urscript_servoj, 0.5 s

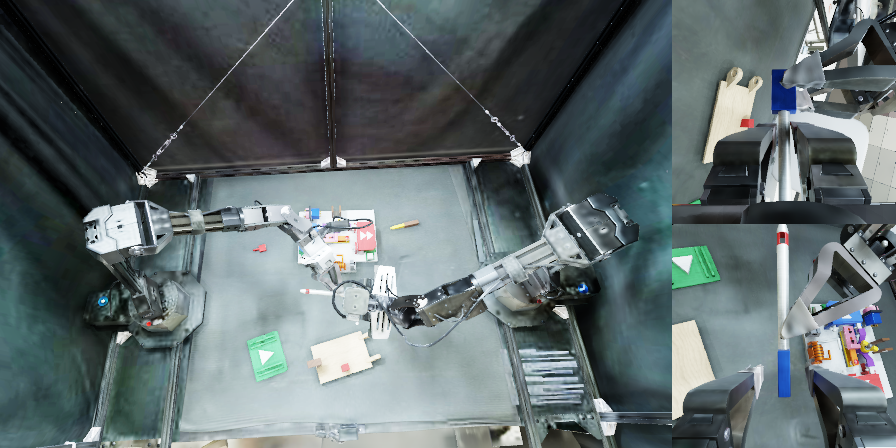R joints 19 0 23 -45 48 50, -34 -34 163, 37 56 -74, 93 -18 33, 36. L joints 20 12 19 -70 58 17, -24 5 171, -67 -56 -50, -37 -33 87, 9. Camera -269 8 1036, 44 -1 -90, -5 -100 -2
servoj([0.3299, -0.0086, 0.3952, -0.7937, 0.8399, 0.8655]) # right
rq_move(114) # right
servoj([0.3555, 0.2021, 0.3302, -1.2279, 1.0207, 0.2998]) # left
rq_move(219) # left

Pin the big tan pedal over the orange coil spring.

servoj([0.3274, -0.0082, 0.4002, -0.7946, 0.8345, 0.8627]) # right
rq_move(255) # right
servoj([0.3555, 0.2022, 0.3303, -1.2267, 1.0194, 0.3013]) # left
rq_move(255) # left
